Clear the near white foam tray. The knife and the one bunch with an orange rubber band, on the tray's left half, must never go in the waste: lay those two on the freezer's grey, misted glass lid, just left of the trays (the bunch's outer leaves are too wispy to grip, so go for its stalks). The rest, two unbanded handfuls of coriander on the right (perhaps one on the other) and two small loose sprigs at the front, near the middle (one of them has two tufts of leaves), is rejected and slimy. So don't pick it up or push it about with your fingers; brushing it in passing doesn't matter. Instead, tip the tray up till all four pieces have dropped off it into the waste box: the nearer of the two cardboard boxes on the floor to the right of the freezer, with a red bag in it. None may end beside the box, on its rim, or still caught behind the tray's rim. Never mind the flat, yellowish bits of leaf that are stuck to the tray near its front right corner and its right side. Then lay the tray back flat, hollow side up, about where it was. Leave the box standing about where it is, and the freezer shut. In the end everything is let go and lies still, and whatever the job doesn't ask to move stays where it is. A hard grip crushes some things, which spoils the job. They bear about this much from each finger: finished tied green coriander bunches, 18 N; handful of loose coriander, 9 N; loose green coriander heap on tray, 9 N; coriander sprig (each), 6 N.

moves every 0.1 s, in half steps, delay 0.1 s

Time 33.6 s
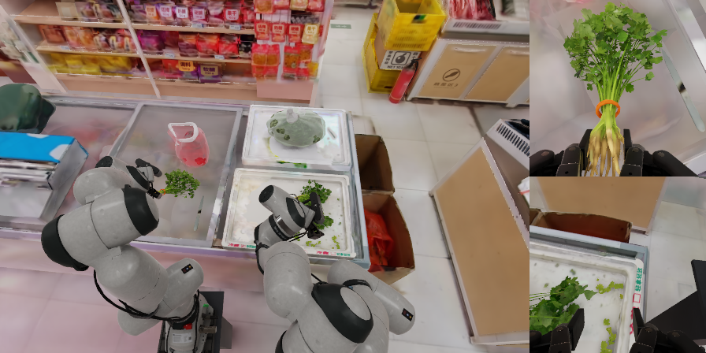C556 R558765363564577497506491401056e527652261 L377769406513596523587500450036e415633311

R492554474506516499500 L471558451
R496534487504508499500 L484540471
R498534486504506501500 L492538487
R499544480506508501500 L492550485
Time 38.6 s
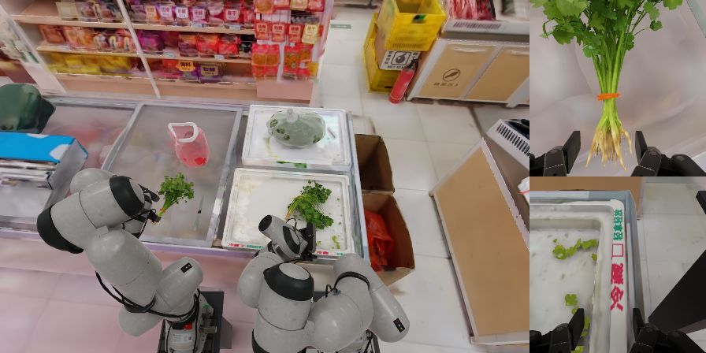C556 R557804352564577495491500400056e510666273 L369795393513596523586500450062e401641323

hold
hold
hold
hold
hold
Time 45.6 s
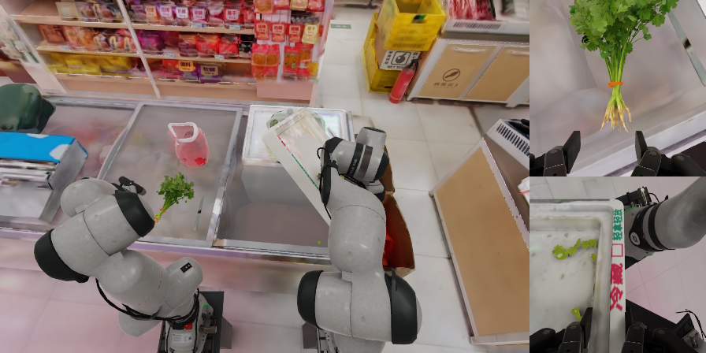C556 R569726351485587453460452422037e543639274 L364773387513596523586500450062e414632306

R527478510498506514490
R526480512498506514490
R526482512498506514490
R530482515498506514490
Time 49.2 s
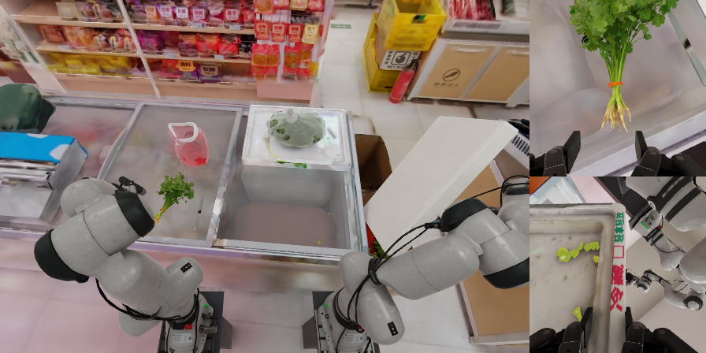C556 R648737356402519503485434426037e634659311 L364773387513596523586500450062e414632306

R499510494503508507490
R497508495503504505490
R497508493503506507490
R500510490503508509490
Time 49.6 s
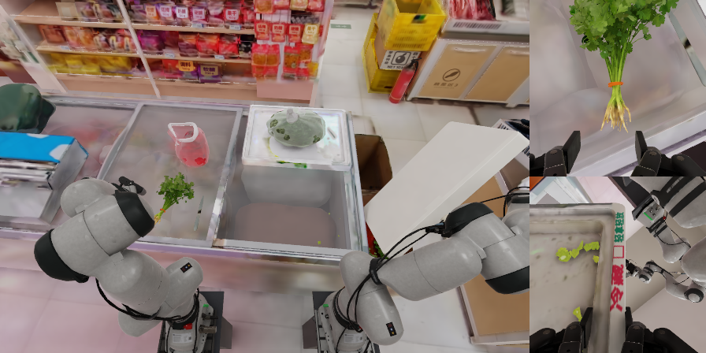C556 R648738354401515509484436425037e636660308 L364773387513596523586500450062e414632306

R499510492503508507490
R499506496503504505490
hold
R497500504
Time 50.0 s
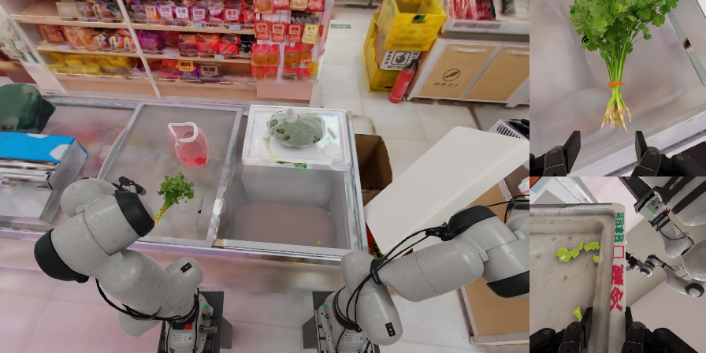C556 R649740352402512513483436425037e637660307 L364773387513596523586500450062e414632306

R497500504
hold
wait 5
R496496510496494497490
R495490517493488493490
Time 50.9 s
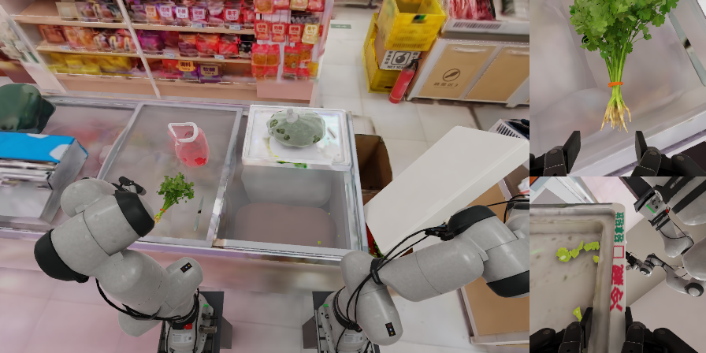C556 R648740353401511513483436425037e636660307 L364773387513596523586500450062e414632306

R489480529490476484490
R487474532489470478490
R479474529490470476490
R476480525490472476490
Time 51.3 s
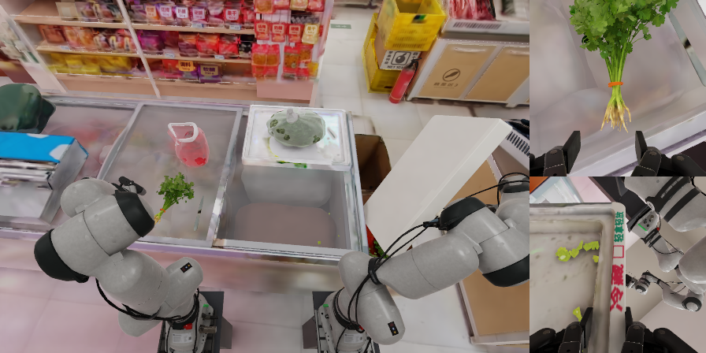C556 R646736359403522495488433427037e632658312 L364773387513596523586500450062e414632306

R465490515490474474490
R455492513492474472490
R440496507494478471490
R433502500494482471490
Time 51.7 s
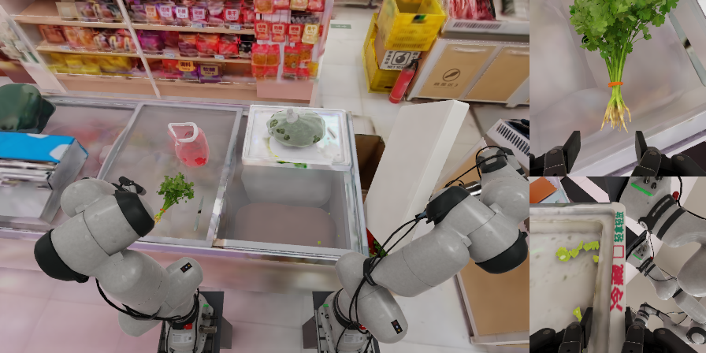C556 R638733363411539475490430429037e623651317 L364773387513596523586500450062e414632306

R450506494497488477490
R448496494497492481490
R446488494497496479490
R432482492498494475490
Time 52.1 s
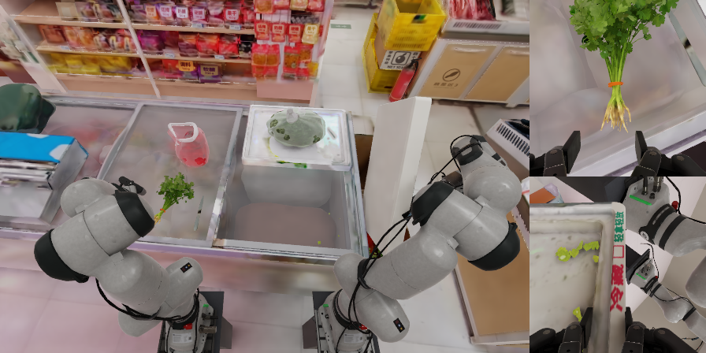C556 R626732363420550467485430430037e609642315 L364773387513596523586500450062e414632306

R454488495498496484490
R447472492498498484490
R435456490497498479490
R415444489498494471490
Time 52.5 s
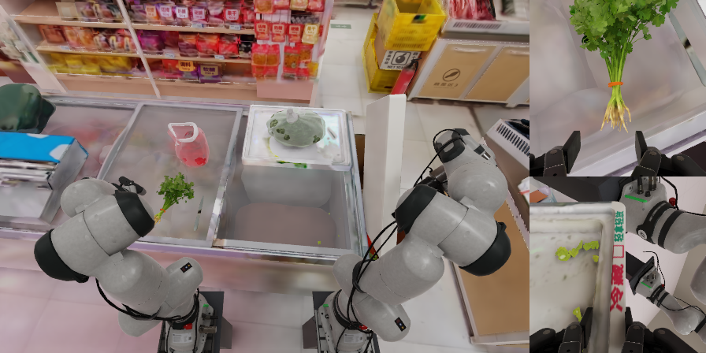C556 R615727362428559463477431432037e595635309 L364773387513596523586500450062e414632306

R420454494500494472490
R442476493499498480490
R470490495500498490490
R458494496500494486490
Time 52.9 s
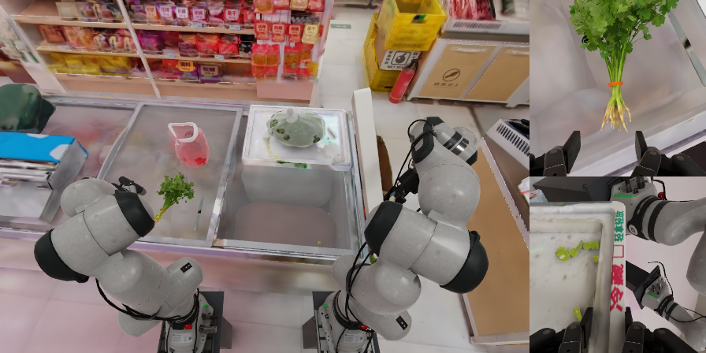C556 R600718360441570460469435431037e576631298 L364773387513596523586500450062e414632306

R445502491499492480490
R427504487500490474490
R455500491501494482490
R464506486502494486490e470504461
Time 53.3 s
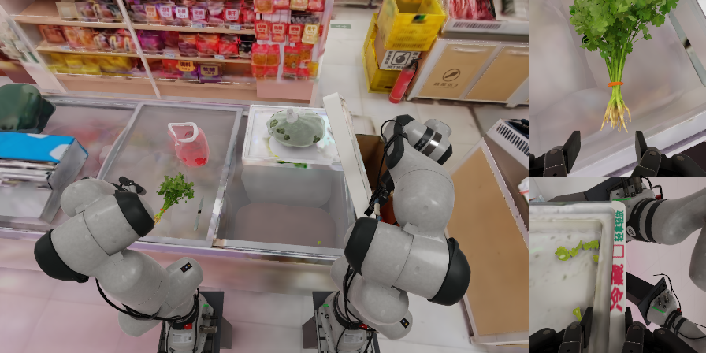C556 R588717358454577456464439429037e565631291 L364773387513596523586500450062e414632306

R460518486500490484490e472506459
R436520480502486476490
R433522473504486474490
R445528475504488476490
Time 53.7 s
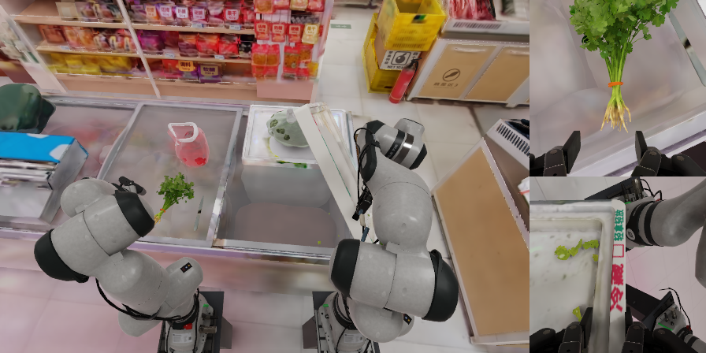C556 R578720355468582453462444426037e557633283 L364773387513596523586500450062e414632306

R454534481501490478490
R454540485504490476490
R458546485506488475490
R466544487506488477490
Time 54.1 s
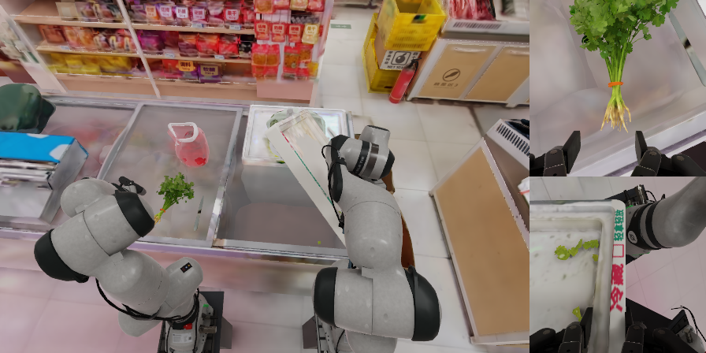C556 R567727351486587452460451422037e549636273 L364773387513596523586500450062e414632306

R468546487506488477490
R474550488508488475490
R477548490508490477490
R478550488508488477490
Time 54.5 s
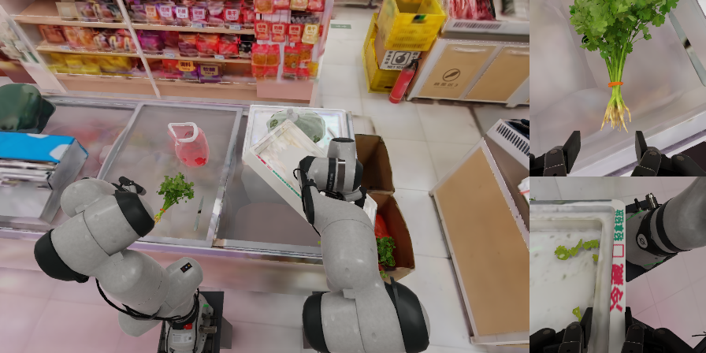C556 R560737348506589455460461417037e544640266 L364773387513596523586500450062e414632306

R481554491508486477490
R485548494507488479490
R491550495509486481490
R498556498509484481490
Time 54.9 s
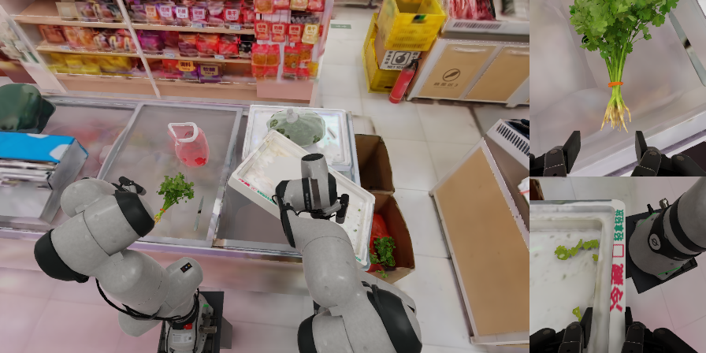C556 R556747345523589461463471412037e541644260 L364773387513596523586500450062e414632306

R498562498507484481490
R502562500509484481490
R507562507511482483490
R509560505509482483490
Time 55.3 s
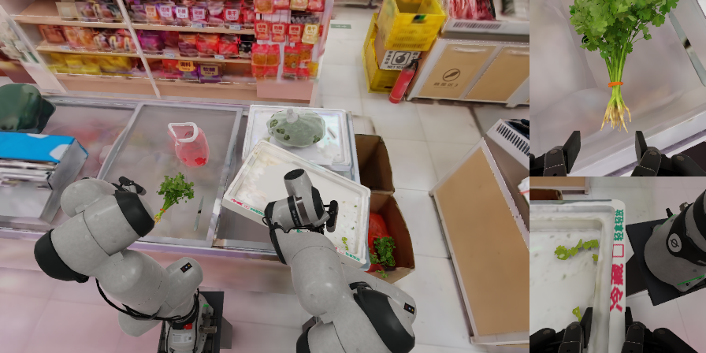C556 R556759345539587469470480407037e540645259 L364773387513596523586500450062e414632306

R513560508511482483490
R513560518510482485490
R520562517510482485490
R511564518510486485490
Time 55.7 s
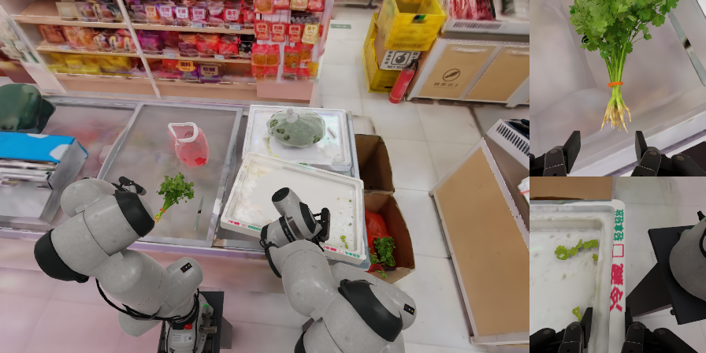C556 R558772346552583481482489402037e537646262 L364773387513596523586500450062e414632306

R500562524510488485490
R496572526510488485490
R494570523507492491490
R491566517505496495490
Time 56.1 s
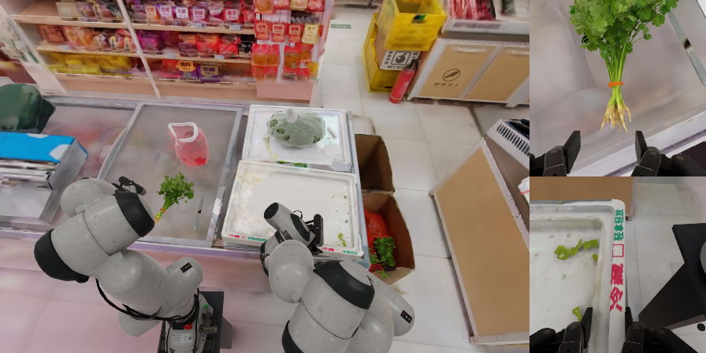C556 R559785350561579491489497401037e529648271 L364773387513596523586500450062e414632306

R488556510505498497490
R492534511e460532512
R497528508
R497526504500498498490
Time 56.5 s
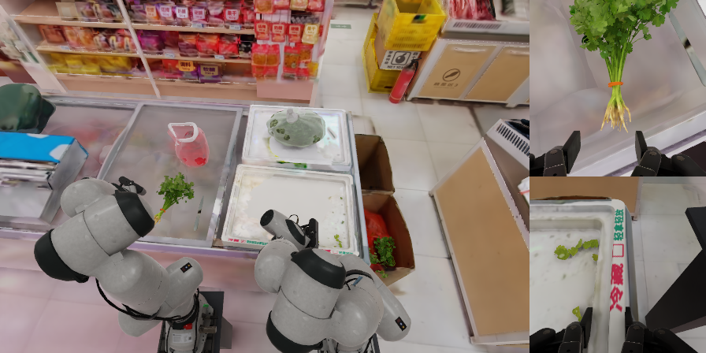C556 R557795351563578493490499400037e521653277 L364773387513596523586500450062e414632306

R499528506
R501524506
R500500500500500500490
R500500500
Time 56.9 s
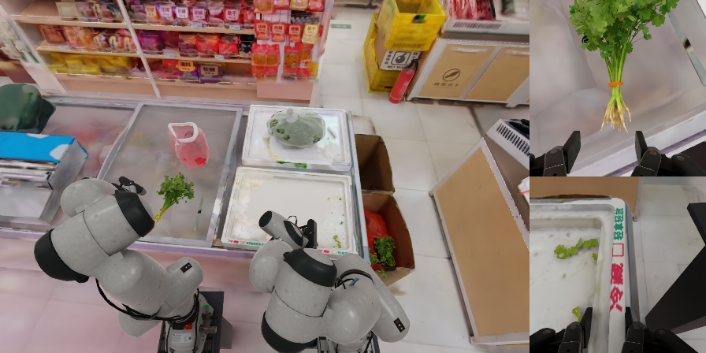C556 R557798352563577493490499400037e518655278 L364773387513596523586500450062e414632306

R498490498
hold
hold
hold
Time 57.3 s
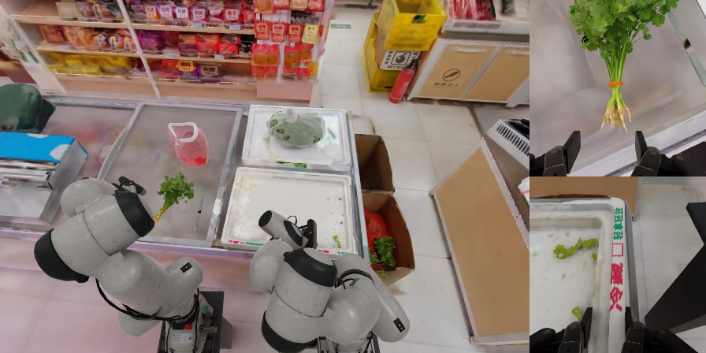C556 R556797351563577493490499401037e518655278 L364773387513596523586500450062e414632306

R504506503
R505512505502498498490
R505512505
R504514503
R500514502
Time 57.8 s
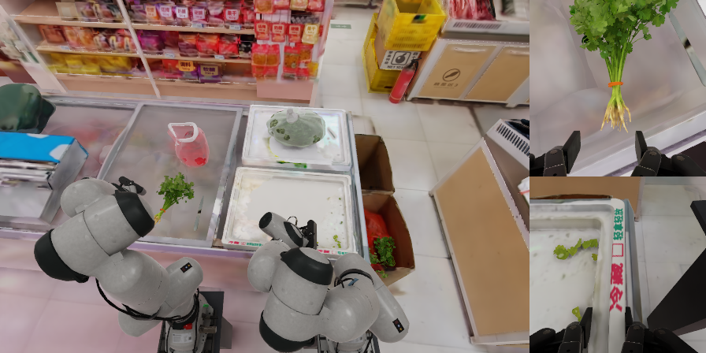C556 R557799352564577494491500400037e516656279 L364773387513596523586500450062e414632306

R500512502
R502510502
R500510500
R500512500
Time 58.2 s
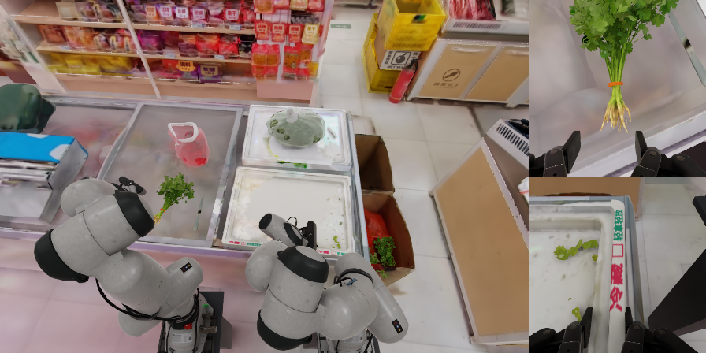C556 R557801352564577494491500400037e515658280 L364773387513596523586500450062e414632306

R500510500
R500508500e490512496
R500508500e491512495
R500506500
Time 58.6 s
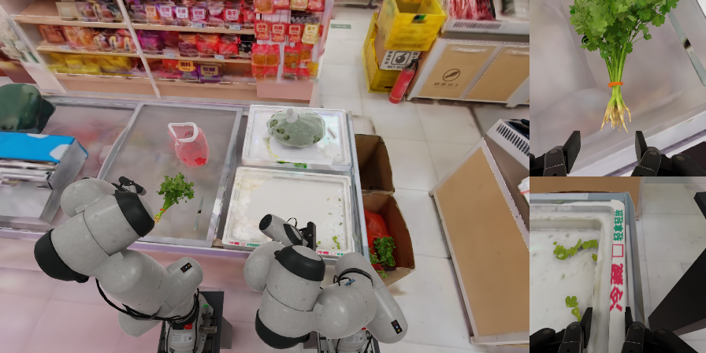C556 R557803352564577494490501400037e513659281 L364773387513596523586500450062e414632306

hold
hold
hold
R500500500500498500520
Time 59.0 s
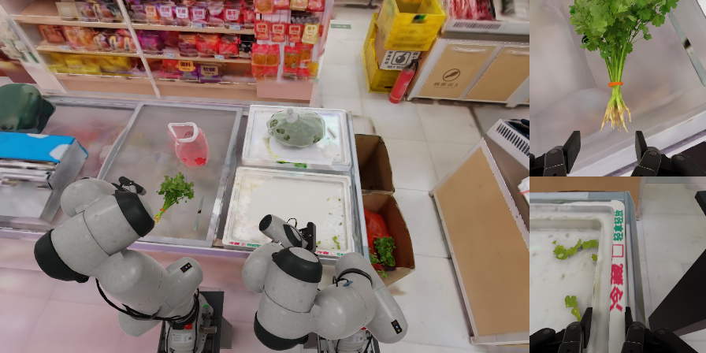C556 R557803352564577494490500400037e512661280 L364773387513596523586500450062e414632306

R500500500500498500520
R500500500500498500520
R500498502502500500513
hold
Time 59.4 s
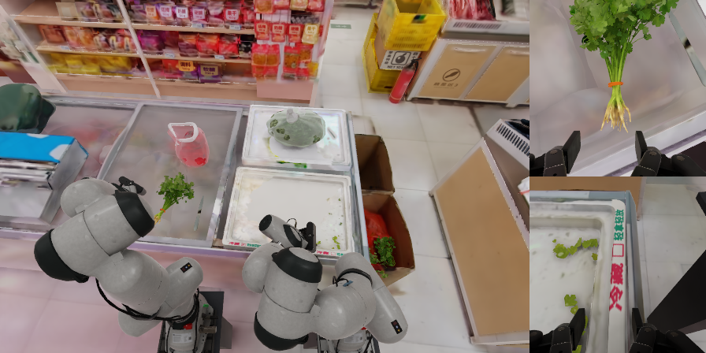C556 R557804352564577494492500400056e512661280 L364773387513596523586500450062e414632306

hold
hold
hold
hold
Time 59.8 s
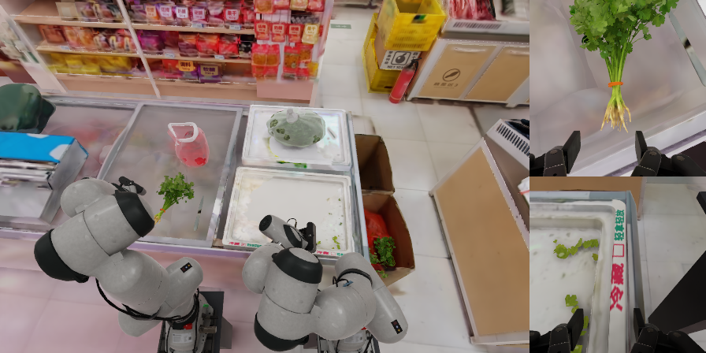C556 R557803352564577495492500400057e513660279 L364773387513596523586500450062e414632306

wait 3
R490492500
R480484501
R455480503501502508500
R438480507502502516500
R430488507500502526500
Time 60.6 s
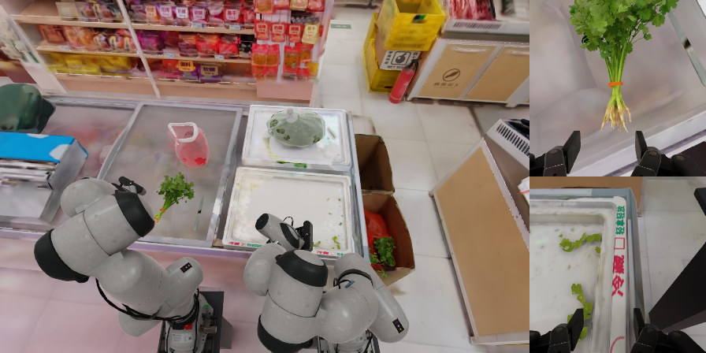C556 R551800353561579496492501400057e516657278 L364773387513596523586500450062e414632306

R430496505500502528500
R459502504501500518500e516484504
R467504503502500514500e508492499
R463504504502500516500
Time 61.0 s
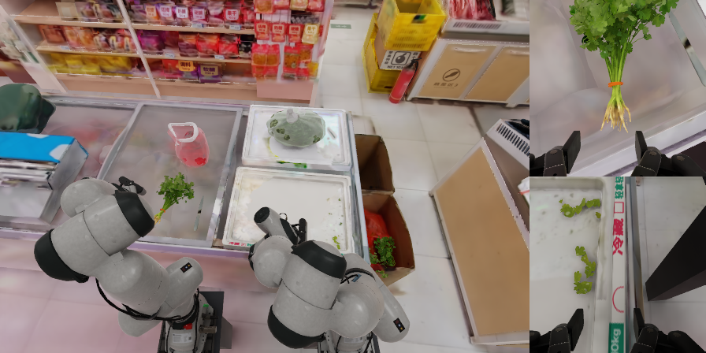C556 R539799354547588496490500400057e522650281 L364773387513596523586500450062e414632306

R455502505501500518500
R471500504500502514500
R481508503501500508500
R486514502499500506500
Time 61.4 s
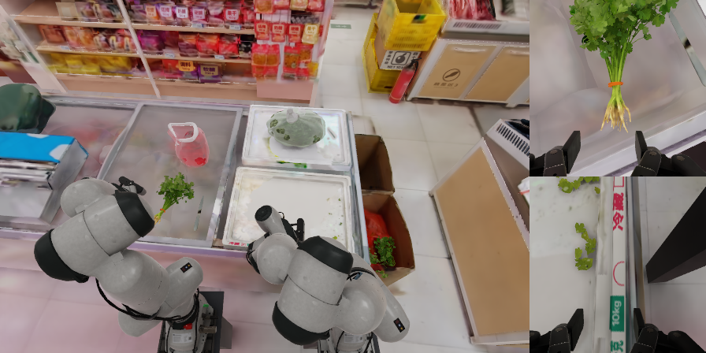C556 R532800355538592496490500401057e524648282 L364773387513596523586500450062e414632306

R484516502
R485512506499500504500
R487510504501500504500
R491510503
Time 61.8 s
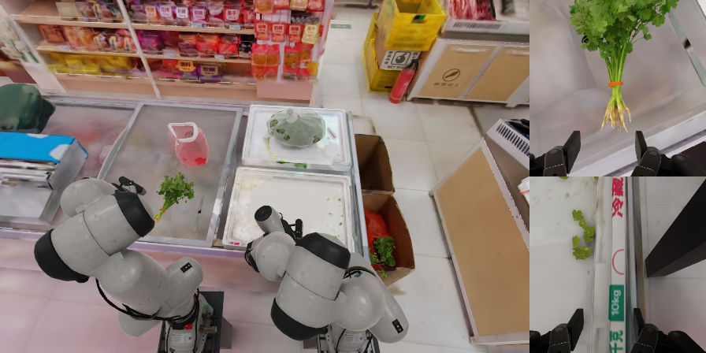C556 R529802355535594496490500401057e524649284 L364773387513596523586500450062e414632306

R494512501
R495514503
R497510504
R499504504
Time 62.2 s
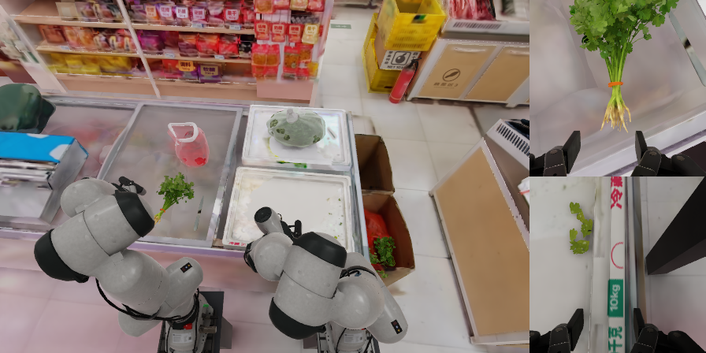C556 R528804355534594497490500401057e522650285 L364773387513596523586500450062e414632306

hold
hold
R498502502500500502460
R498502502500500502460
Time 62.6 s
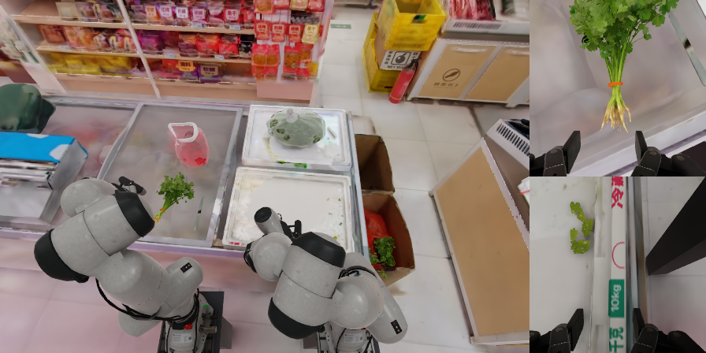C556 R528804355534594497490500401055e522650285 L364773387513596523586500450062e414632306

R498502502500500500460
R498500500500500500460
R500500500500500500463
R500500500500500500463
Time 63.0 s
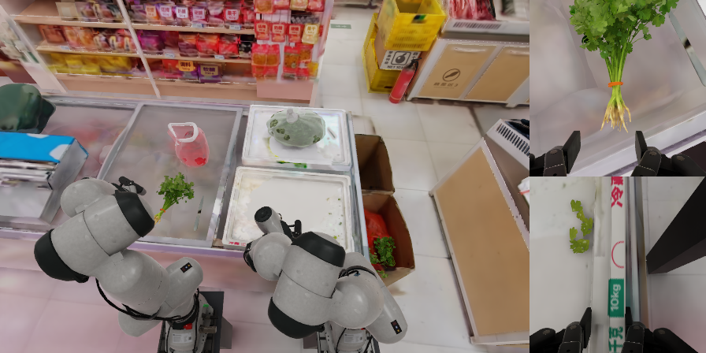C556 R528804355534594497490500401037e522650285 L364773387513596523586500450062e414632306

R500500500500500500463
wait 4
R502494500
R504486501
R508468501
R510452502
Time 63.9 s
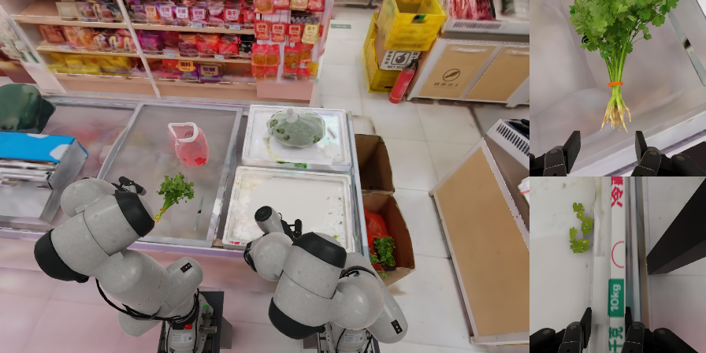C556 R529802356534594497490500401037e523649284 L364773387513596523586500450062e414632306

R520440501
R528434500
R553438498
R569442497
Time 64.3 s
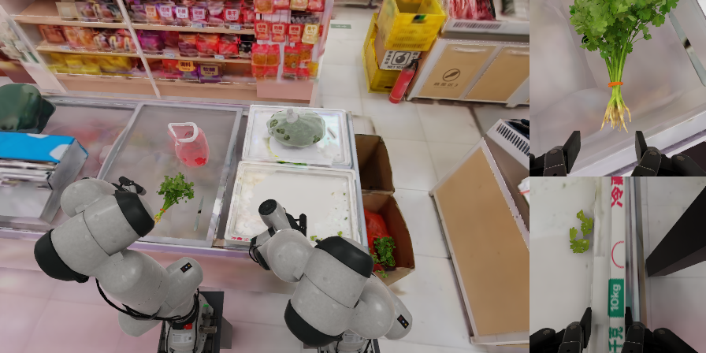C556 R533791357534594497489500401037e533643280 L364773387513596523586500450062e414632306

R578462494e528494452
R574476495e513504457
R567484496
R567488496
